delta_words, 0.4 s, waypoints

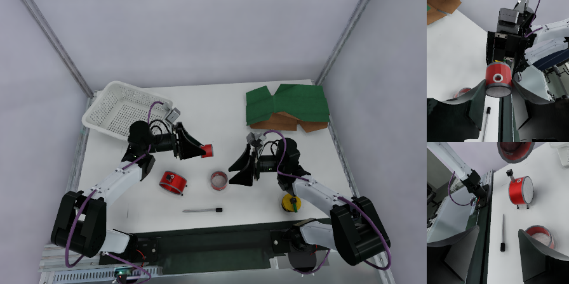R 64 783 302, -100 6 -1, 2 53 85, 65. L -37 707 363, 99 -1 14, 10 -66 -74, 41. Camera 959, 0 88 48, 100 0 0

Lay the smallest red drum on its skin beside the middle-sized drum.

R right 7 up 51 away 27 tipnear 7 cw 3 tipleft 8 open 1 L right 25 down 3 near 22 tipnear 1 cw 5 close 41
